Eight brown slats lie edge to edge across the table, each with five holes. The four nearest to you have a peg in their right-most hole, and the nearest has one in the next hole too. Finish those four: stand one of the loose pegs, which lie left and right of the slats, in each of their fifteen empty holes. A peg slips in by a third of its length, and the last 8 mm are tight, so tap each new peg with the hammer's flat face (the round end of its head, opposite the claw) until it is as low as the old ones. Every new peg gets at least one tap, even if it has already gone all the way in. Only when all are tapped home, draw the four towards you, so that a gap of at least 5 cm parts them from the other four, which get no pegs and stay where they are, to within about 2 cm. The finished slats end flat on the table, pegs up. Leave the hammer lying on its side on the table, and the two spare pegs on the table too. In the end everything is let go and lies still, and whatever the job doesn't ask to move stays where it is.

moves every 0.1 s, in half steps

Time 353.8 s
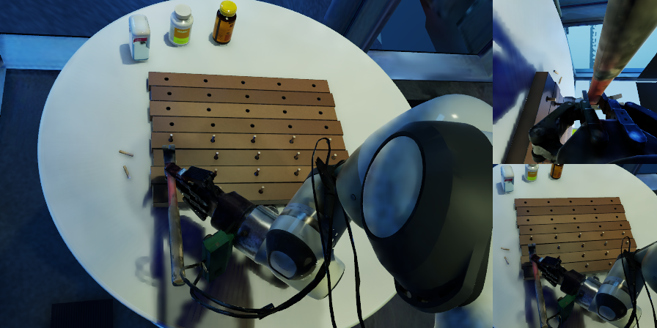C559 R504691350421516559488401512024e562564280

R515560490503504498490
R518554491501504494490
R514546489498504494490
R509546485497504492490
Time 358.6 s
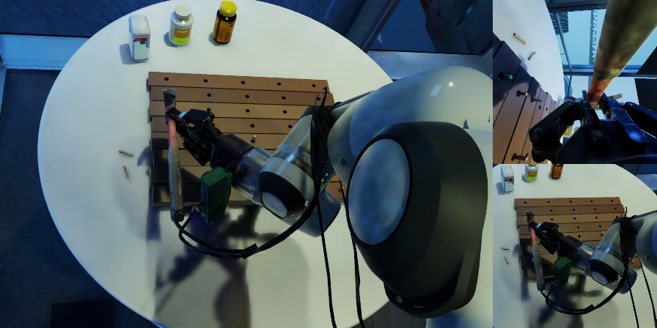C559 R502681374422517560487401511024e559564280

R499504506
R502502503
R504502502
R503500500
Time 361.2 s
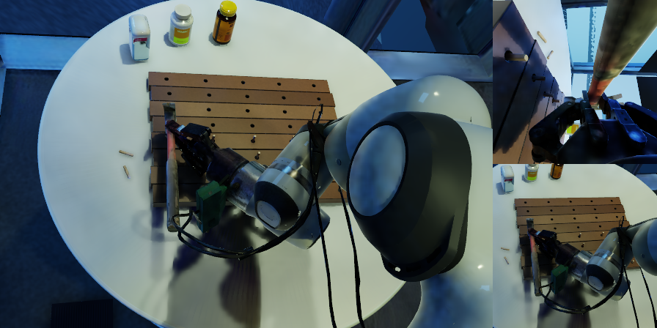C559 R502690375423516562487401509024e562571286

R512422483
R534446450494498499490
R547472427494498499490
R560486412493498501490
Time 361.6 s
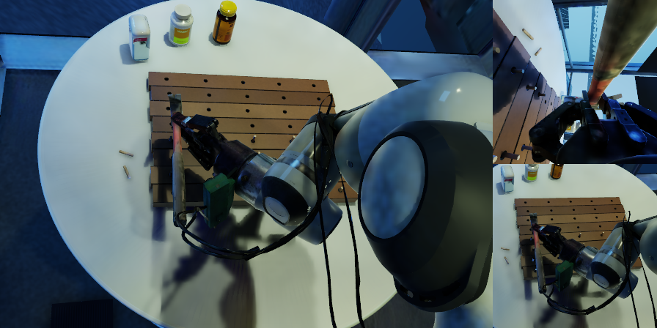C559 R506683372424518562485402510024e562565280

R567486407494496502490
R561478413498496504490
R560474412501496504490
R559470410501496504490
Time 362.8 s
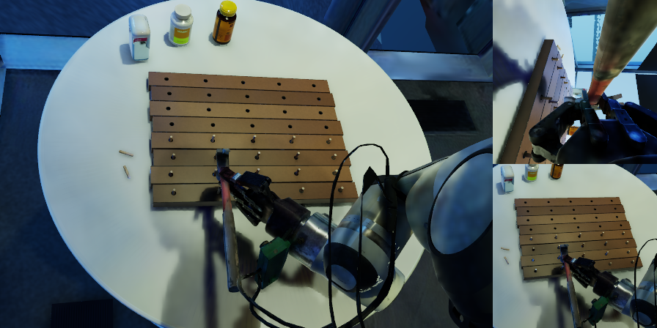C559 R529686348424520562484402512024e570559270

R495528471502494506490
R499552463502496506490
R505570458502496506490
R509576457502496506490
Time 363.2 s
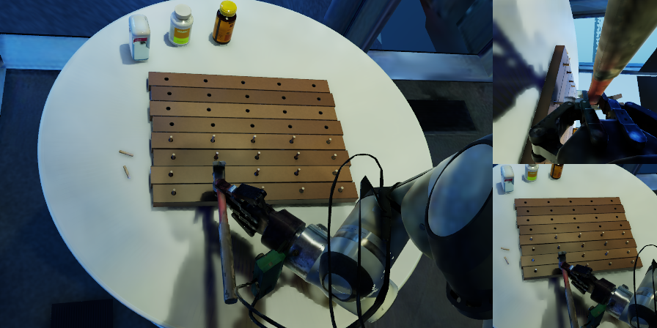C559 R528692344424519562485402511024e572563274

R512558467502496506490
R513550472497496502490
R508544468493496501490
R504544466490496497490
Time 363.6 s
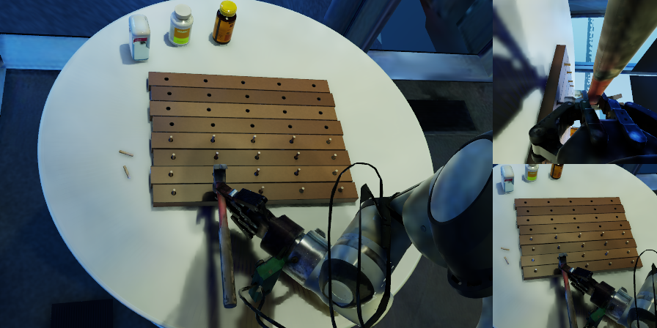C559 R529693344423514563488401507024e576566277

R503544472490496497490
R505544478490496497490
R501502492490496497490
R497460505490496497490
R495434509490496497490
R493408511490496497490
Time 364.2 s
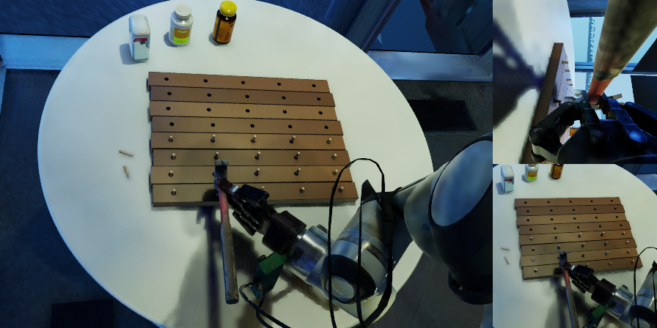C559 R529690346423515562487401508024e574564275

R488418533492496499490
R483440549493496498490
R479464567494498499490
R482482555493498501490
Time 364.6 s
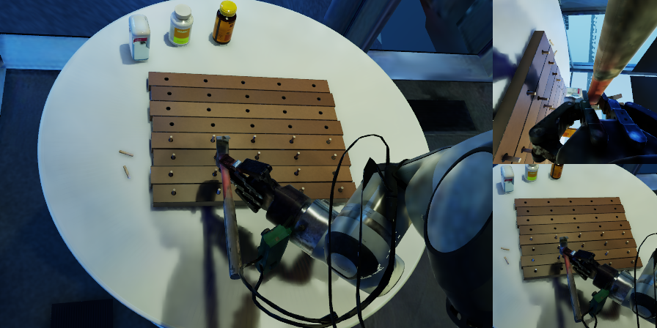C559 R528682354423517561485401508024e569559270

R488502533494500502490
R493518513492500503490
R498528504492500503490
R498532501495500504490
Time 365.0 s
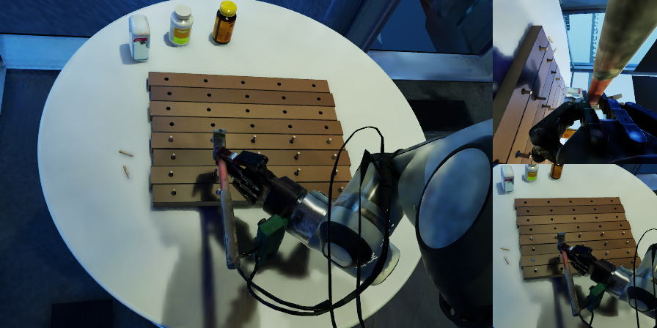C559 R526683357423517561485402510024e569561273

R502552493
R506570482
R510582474
R514588469
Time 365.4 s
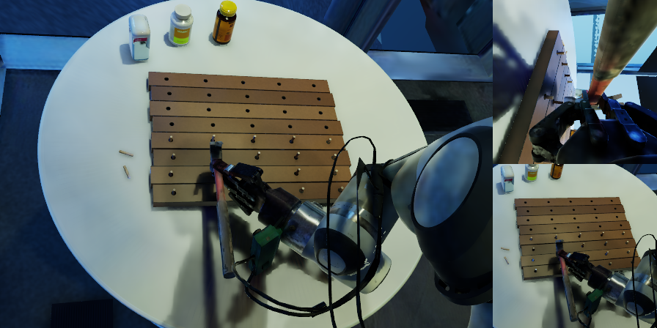C559 R526692354423518561485402510024e572565277

R515562478
R516546482
R513544477493498498490
R509544475492498496490
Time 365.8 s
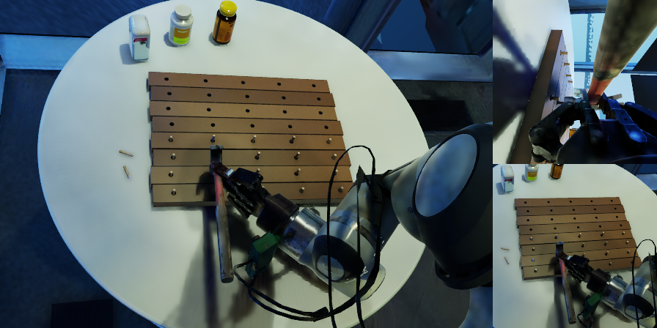C559 R527693354423514562488401507024e574568279

R508544481492498496490
R510544487490498497490
R506502501490498497490
R501460514490498497490
R499434518490498497490
R495410517492498496490
R493420523493498498490
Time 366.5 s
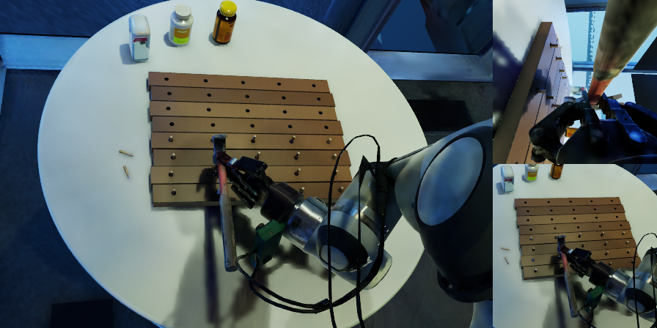C559 R527687358423515562487401508024e572565277

R490442523493498498490
R492468522492498499490
R493484521493500501490
R495492522494500502490
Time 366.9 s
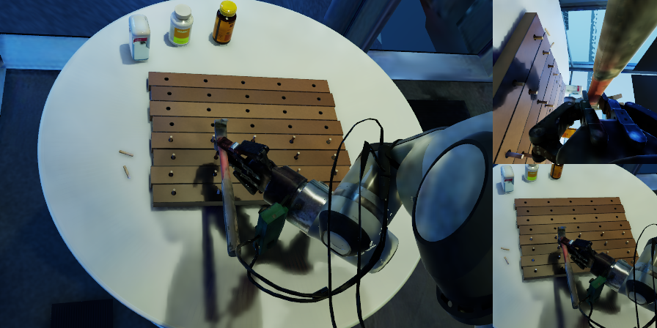C559 R527682362423517561486401508024e569561274

R496494521494500502490
R495496522494500502490
R495498522494500502490
R493500521494500502490
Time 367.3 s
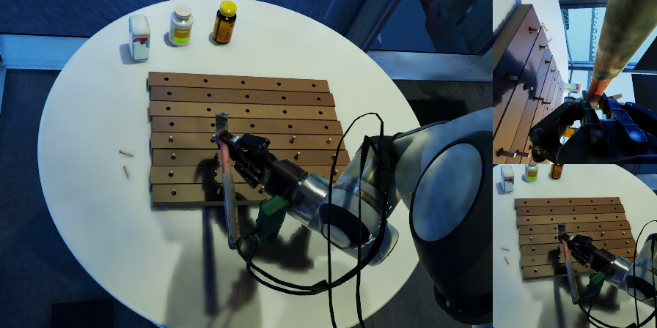C559 R527681365423517561485401508024e569562274

R494502518494500502490
R493502513494500502490
R493502508494500502490
R494500505494500502490
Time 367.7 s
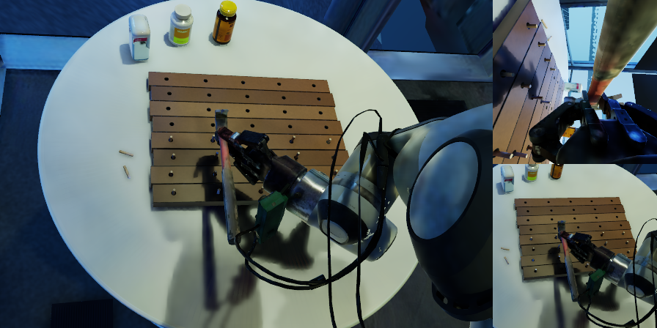C559 R527681367423517561485401508024e569562275

R494500502494500502490
R494500502494500502490
R494500502492500503490
R496500501
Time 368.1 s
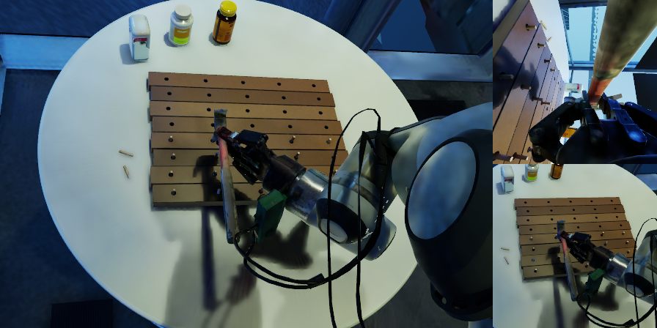C559 R526681367423517561486402510024e568562275

R498498501
hold
R504498499
R506498498
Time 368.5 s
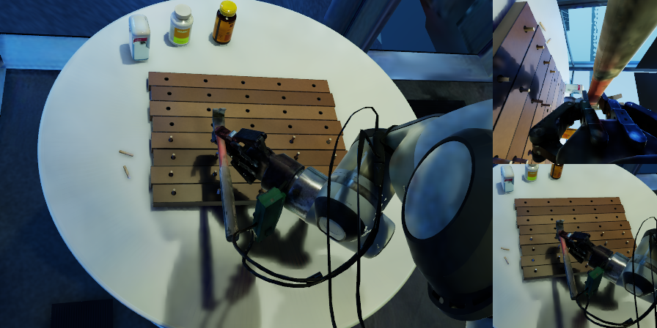C559 R526681367423518561487402512024e568562275

R504498499
hold
R499496498
R499496498
R499496498
R499496498
R502496499
R502512499
R499530498
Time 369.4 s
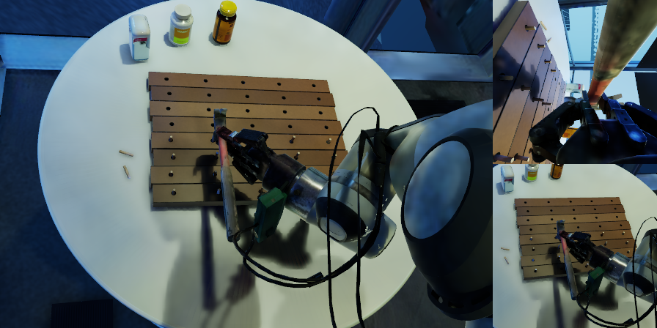C559 R526682367423518561486402512024e568563276

R501558489
R504584479
R506600472
R508604471
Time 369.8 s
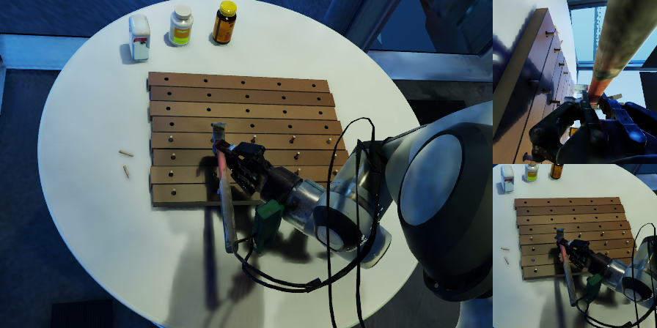C559 R527690364423520561486402514024e570566279

R506576482507498502490
R507558489
R503552488
R499548483
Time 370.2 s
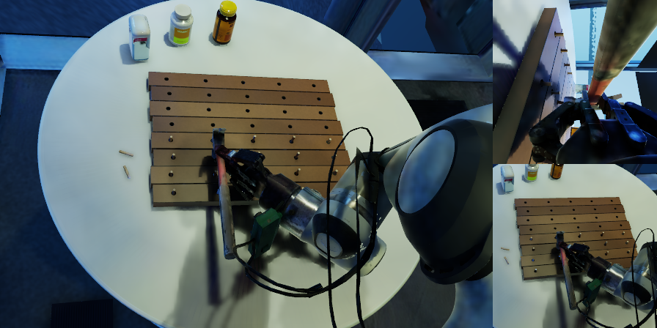C559 R527692364423516561488401511024e572569282

R499548488
R499548493
R495506507
R490464520
R490438523
R489416521
